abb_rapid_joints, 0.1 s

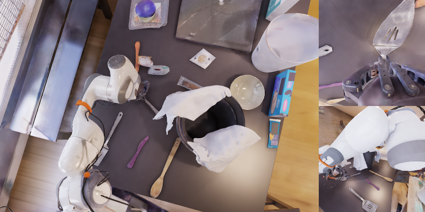R joints 51 70 -45 -66 28 108 122, 655 231 30, -13 -33 -94, 95 -32 -1, 11. Camera 519 72 1431, 10 5 -99, 47 -88 0
MoveAbsJ [51.4,69.6,-44.6,-66.0,27.7,107.8,122.4], vmax, fine, tool0;
g_MoveTo 10.9;

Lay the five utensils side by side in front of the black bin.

MoveAbsJ [50.3,70.4,-44.1,-63.8,26.6,107.1,123.9], vmax, fine, tool0;
g_MoveTo 0.5;
